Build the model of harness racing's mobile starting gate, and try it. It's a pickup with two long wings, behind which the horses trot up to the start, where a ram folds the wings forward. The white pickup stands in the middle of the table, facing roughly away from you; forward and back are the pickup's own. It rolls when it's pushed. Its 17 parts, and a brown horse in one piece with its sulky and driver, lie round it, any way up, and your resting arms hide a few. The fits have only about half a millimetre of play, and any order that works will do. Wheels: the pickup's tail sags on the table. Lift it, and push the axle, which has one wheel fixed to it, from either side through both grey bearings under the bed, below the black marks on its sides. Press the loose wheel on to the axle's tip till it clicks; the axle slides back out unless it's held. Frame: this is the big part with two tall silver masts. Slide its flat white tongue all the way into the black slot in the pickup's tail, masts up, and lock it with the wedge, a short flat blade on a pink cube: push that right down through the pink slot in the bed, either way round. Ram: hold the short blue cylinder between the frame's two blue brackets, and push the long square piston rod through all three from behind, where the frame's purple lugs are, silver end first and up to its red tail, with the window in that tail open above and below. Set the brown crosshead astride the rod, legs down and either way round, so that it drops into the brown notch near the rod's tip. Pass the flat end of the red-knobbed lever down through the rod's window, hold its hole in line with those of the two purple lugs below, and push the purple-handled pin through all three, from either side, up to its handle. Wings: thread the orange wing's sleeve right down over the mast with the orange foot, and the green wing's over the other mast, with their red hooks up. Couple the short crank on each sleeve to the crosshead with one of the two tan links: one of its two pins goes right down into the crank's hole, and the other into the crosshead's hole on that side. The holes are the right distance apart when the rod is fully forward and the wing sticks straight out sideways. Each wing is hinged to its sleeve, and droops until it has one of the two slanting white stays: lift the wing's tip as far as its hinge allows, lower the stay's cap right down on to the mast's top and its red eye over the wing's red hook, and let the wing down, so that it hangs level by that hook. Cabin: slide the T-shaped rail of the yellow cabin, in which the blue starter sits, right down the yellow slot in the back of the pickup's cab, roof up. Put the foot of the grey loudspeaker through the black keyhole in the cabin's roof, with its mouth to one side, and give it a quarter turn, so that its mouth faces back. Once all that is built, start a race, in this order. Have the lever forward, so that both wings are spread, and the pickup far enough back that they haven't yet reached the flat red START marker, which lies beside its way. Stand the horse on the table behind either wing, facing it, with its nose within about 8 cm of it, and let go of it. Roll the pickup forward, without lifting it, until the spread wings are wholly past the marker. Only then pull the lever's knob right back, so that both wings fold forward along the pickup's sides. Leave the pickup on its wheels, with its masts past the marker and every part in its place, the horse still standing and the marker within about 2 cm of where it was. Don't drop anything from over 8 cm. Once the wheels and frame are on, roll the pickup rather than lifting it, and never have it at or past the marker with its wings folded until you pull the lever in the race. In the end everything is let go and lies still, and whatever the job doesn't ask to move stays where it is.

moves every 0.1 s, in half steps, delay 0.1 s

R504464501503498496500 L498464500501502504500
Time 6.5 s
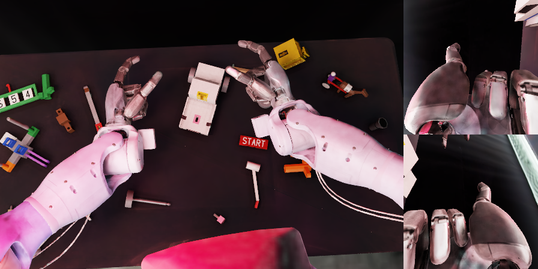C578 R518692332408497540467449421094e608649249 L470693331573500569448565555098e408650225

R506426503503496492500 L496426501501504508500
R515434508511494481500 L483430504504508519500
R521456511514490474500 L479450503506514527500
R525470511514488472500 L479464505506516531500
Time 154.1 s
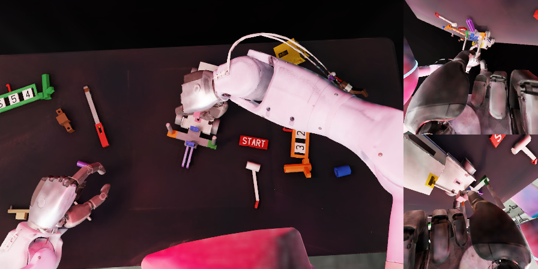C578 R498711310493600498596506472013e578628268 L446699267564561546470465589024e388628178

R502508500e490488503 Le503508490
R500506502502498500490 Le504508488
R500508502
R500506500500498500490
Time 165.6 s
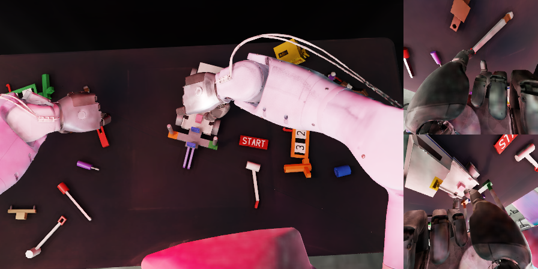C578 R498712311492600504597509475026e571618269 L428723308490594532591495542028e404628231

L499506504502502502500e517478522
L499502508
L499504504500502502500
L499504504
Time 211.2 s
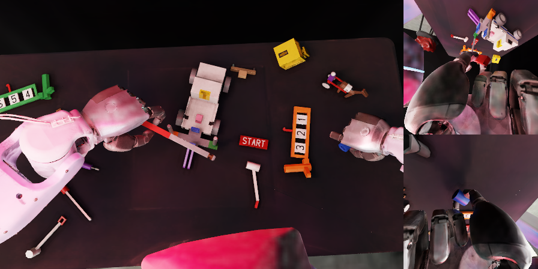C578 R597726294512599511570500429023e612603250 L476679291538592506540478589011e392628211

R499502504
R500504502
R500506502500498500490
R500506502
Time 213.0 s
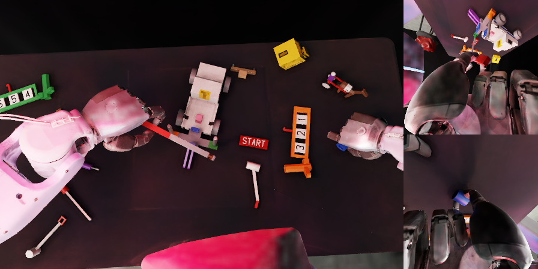C578 R597730295512599512573499432023e612607251 L476679291538592506540478589011e392628211

R500506500
R500504500
R498504500
R498504502
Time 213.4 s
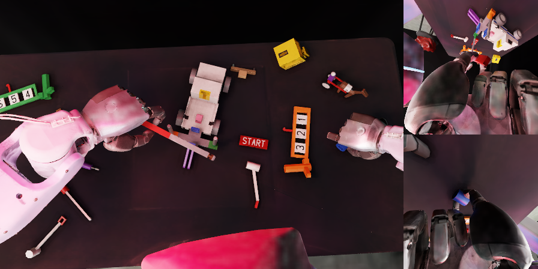C578 R597731295512599511573499432023e612608251 L476679291538592506540478589011e392628211

R500504502
hold
hold
hold
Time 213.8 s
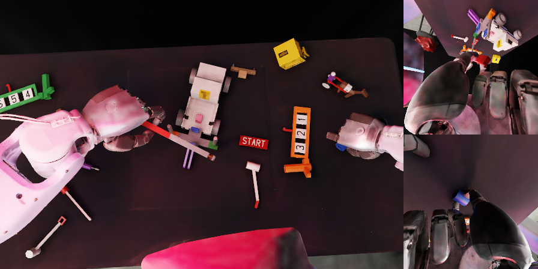C578 R597731295512599511573499432023e612609252 L476679291538592506540478589011e392628211

hold
R500498500
R500496498
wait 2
R500500500500500500524
R500500500500500500524
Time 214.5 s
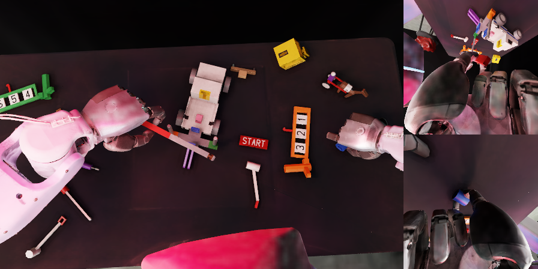C578 R597731295512599511573499432024e612608251 L476679291538592506540478589011e392628211

R500500500500500500520
hold
hold
hold
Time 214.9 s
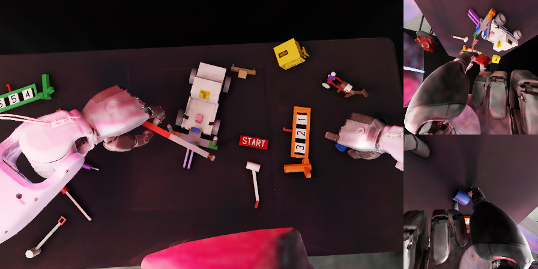C578 R597731295512599511573499432042e612608251 L476679291538592506540478589011e392628211

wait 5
R498464498500506502500
R496428497501512506500
R498448500502522512500
R500480498502530516500
R503494494500532518500
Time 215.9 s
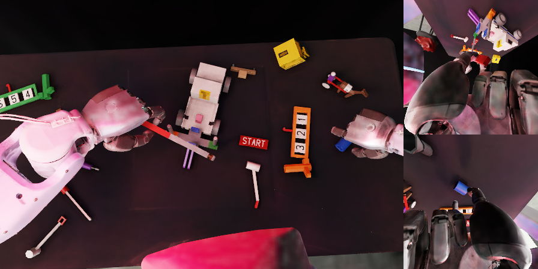C578 R596721294506599511564504423042e616602245 L476679291538592506540478589011e392628211

R504496497500532518500
R504498497502532518505
R502498498502532518505
R502498498502534518500
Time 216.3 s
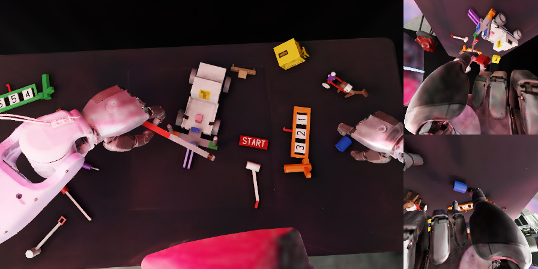C578 R597721293495599511542512410045e622604239 L476679291538592506540478589011e392628211

R502498498502534518500
R503500496500532518500
R503500496500532518500
R504498497502532516500
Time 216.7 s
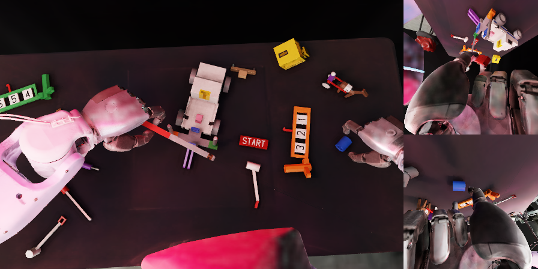C578 R598721292485598514517516403046e627607233 L476679291538592506540478589011e392628211

R504498499502532516500
R502498498502534518500
R502498498502534518500
R502498498502532518500
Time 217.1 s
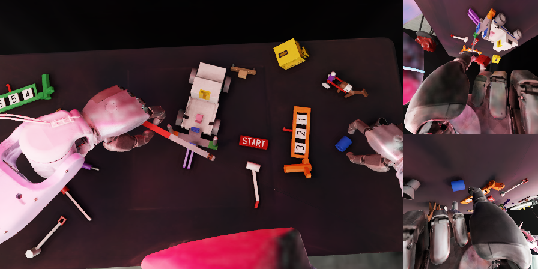C578 R599721291476595519490518402046e631611226 L476679291538592506540478589011e392628211

R503498496502532518500
R503498496502532518500
R502498498502532518500
R502498498502532518500
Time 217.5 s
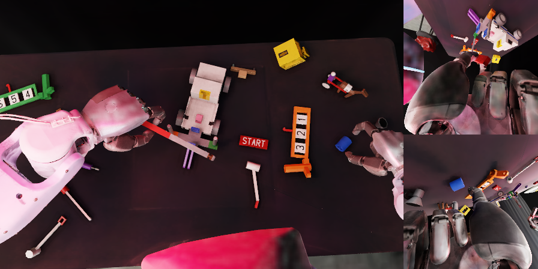C578 R599721290469591527464515408046e633615220 L476679291538592506540478589011e392628211

R502500498502534518500
R502502498500534518500
R502502498502532518500
R500502500503520510500
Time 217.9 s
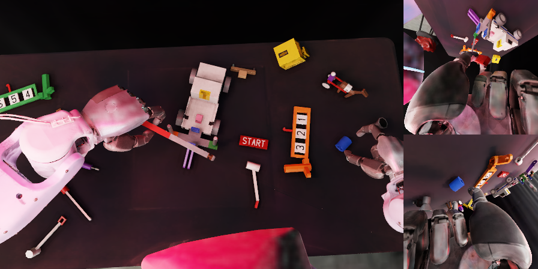C578 R599721289465586536441509420046e635620215 L476679291538592506540478589011e392628211

R498506500499510506500
R498508500499506504500
R500508502500506502500
R500506502499506504500
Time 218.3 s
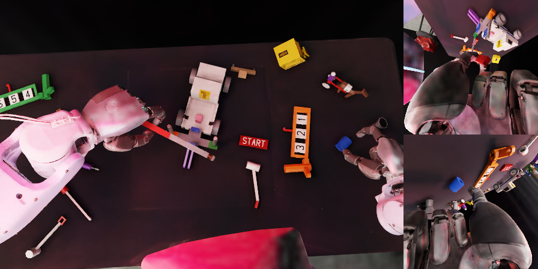C578 R599723289464585539434507425046e636626209 L476679291538592506540478589011e392628211

R500506502501506504500
R500506502501506504500e499536466
R500504500
hold
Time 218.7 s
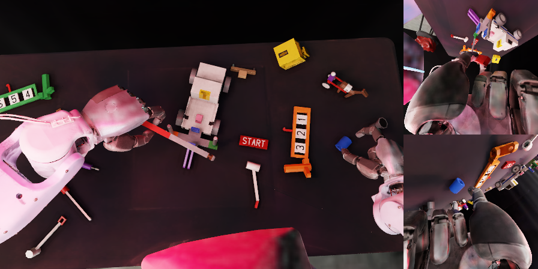C578 R599724289463584541431505428046e636632203 L476679291538592506540478589011e392628211

hold
hold
R500504500
R500506502
R498506502
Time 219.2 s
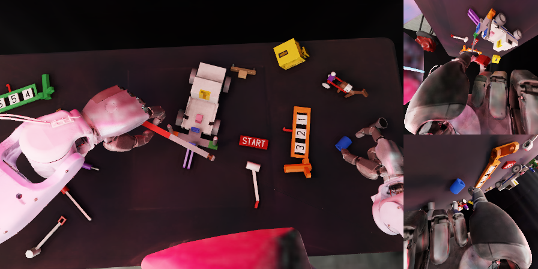C578 R599724289463584541431505428046e636634202 L476679291538592506540478589011e392628211

R498506502
R498506502498500498500
R498506502e494524481
R498508502e495526479
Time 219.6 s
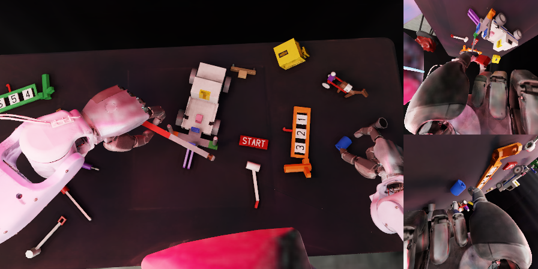C578 R598726290464584541431505428046e636637200 L476679291538592506540478589011e392628211

R500508500
R500506502
R498506502
R498506500
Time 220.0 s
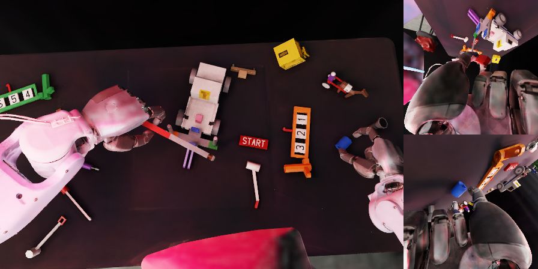C578 R598727290464584541431505428046e635641198 L476679291538592506540478589011e392628211

R500508500
R498508502e493520489
R498506502e493518489
R498506502
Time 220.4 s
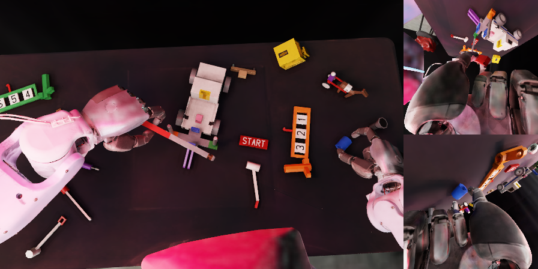C578 R598729290464584540431505428046e634643196 L476679291538592506540478589011e392628211

R498506502
R498506502
R498506502
R498508502498500498500
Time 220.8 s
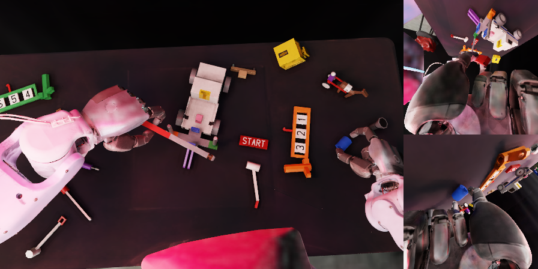C578 R597730290464584541431505428046e633646196 L476679291538592506540478589011e392628211

R500508502
R500506502
R498506502
R498506502
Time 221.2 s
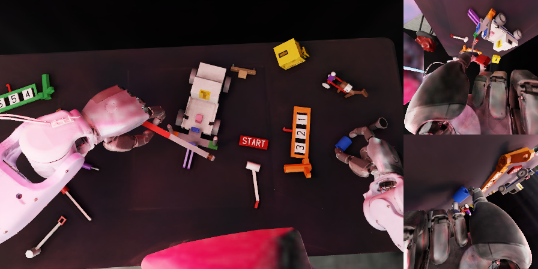C578 R597732291465585540431505428046e633647195 L476679291538592506540478589011e392628211

R498506502
R498506502
R498506500500500500493
R498504500500500500493
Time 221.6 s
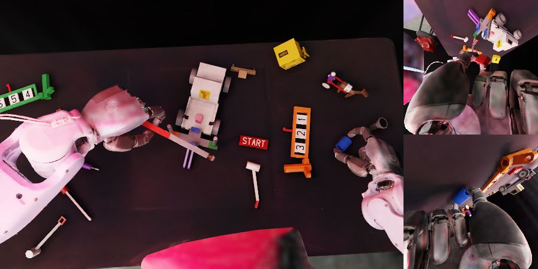C578 R597733291465585540431505428046e632649195 L476679291538592506540478589011e392628211

R498502502
R500504502
hold
hold
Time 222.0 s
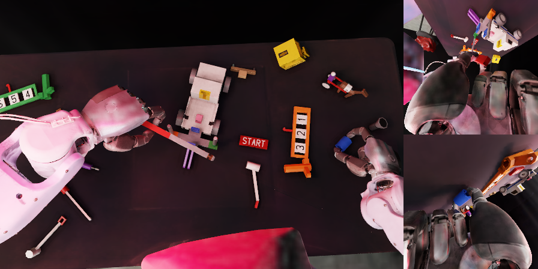C578 R597734291465585540430505428042e632650195 L476679291538592506540478589011e392628211

hold
hold
R498500500500500500460
R498500500500500500460
R500500498498500500477
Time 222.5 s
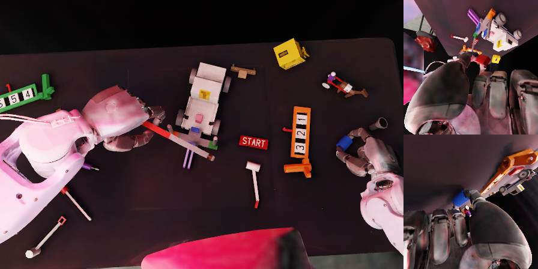C578 R597734291465585540431506428026e631650195 L476679291538592506540478589011e392628211

R500500498498500500477
R500500500500500500477
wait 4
R506466501497508504490
R512434502493518507490
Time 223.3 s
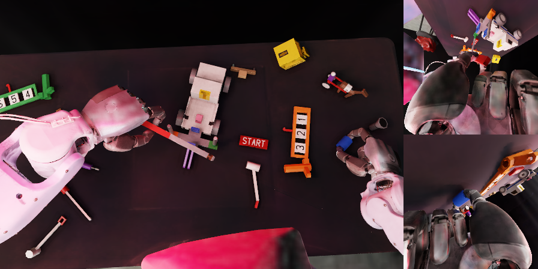C578 R597732291465585540430504429026e632649195 L476679291538592506540478589011e392628211

R516444504492524511490
R518466502490530513490
R518474500490532515490
R518476502490532515490e508464519
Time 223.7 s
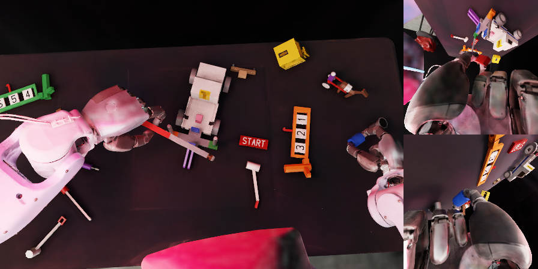C578 R600722291466585541417493445026e635639197 L476679291538592506540478589011e392628211

R518478502492532515490e511446540
R518476504492530515490
R518476504492530515490
R516476504494530515490
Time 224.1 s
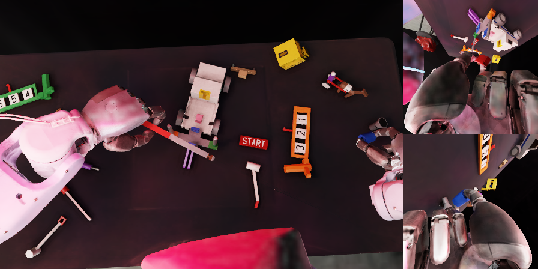C578 R604717292466583544408479468026e637630202 L476679291538592506540478589011e392628211

R514480500494530515490
R514482500494532515490
R514488500494532517490
R512492500492530517490
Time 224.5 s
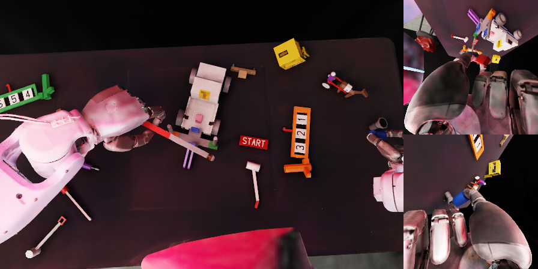C578 R607713292467581549406466491026e637624205 L476679291538592506540478589011e392628211

R512494502493530519490
R510498501493530519490
R510498503495530520490
R510498503497530520490
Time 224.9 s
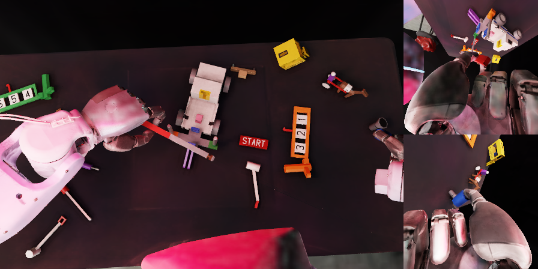C578 R610712292467578553413453514026e637623206 L476679291538592506540478589011e392628211

R505498505497528522490
R503498504497528524490
R504498503497528524490
R504500503497526524490
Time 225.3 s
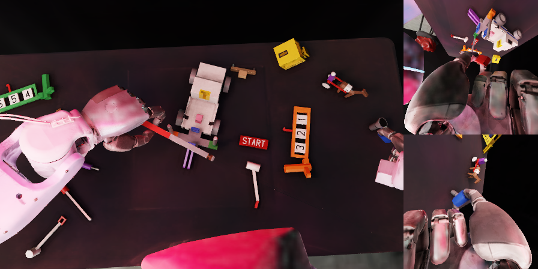C578 R611711293466574558428440534026e637623206 L476679291538592506540478589010e392628211

R502498502497526524490
R500498502497526524490
R498500502495526526490
R496500501495524526490
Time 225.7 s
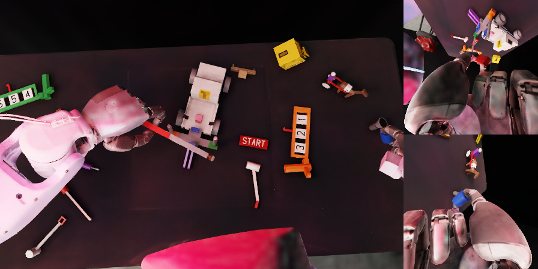C578 R611711294465569563449430549026e637623206 L476679291538592506540478589010e392628211

R494498503497524526490
R494498503494524527490
R494498501494524527490
R492498501495524526490
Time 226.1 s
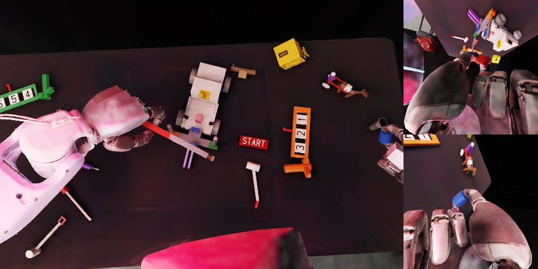C578 R610711294463565567474424560026e637623206 L476679291538592506540478589010e392628211

R490498501495522526490
R488500500492522527490
R490500503492522527490
R488500502494522527490
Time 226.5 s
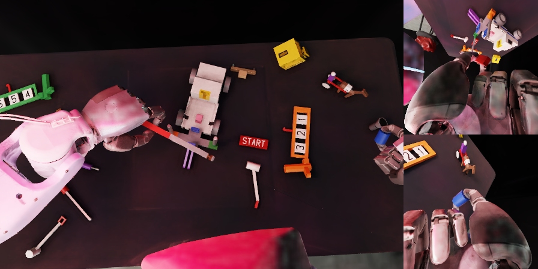C578 R608710294463561570501425566026e637623206 L476679291538592506540478589010e392628211

R486502500492522527490
R488502500492522527490
R486506502492522527490
R486510502492522527490
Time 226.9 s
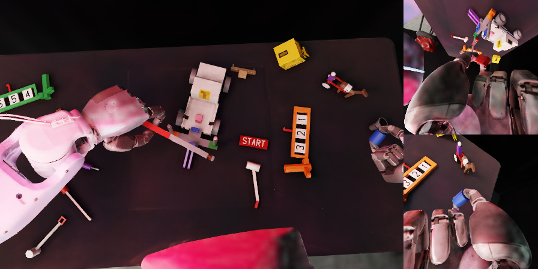C578 R606711295463557573528432568026e637624206 L476679291538592506540478589010e392628211

R484514500492522527490
R484516500492522527490
R484516500490522527490
R482516500490522527490
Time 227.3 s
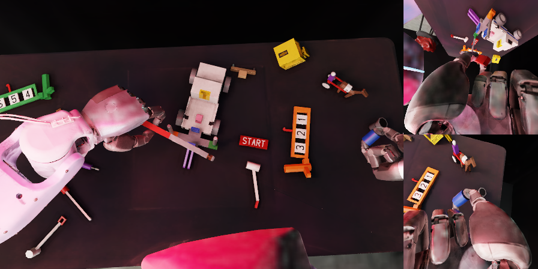C578 R604713295465554576553444564026e637624209 L476679291538592506540478589010e392628211

R482516500492524527490
R484516500492524527490
R484516498490522527490
R482516500492522527490
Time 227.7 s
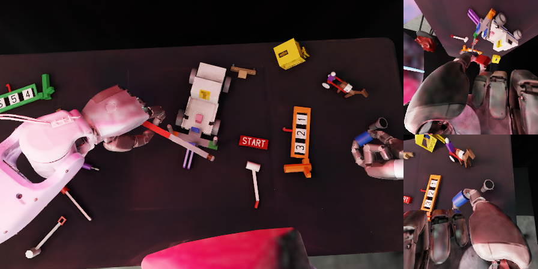C578 R601717295468552579574462556026e636625211 L476679291538592506540478589010e392628211

R488510500496512516490
R488508498496512514490
R484510500493518519490
R488510498494512515490
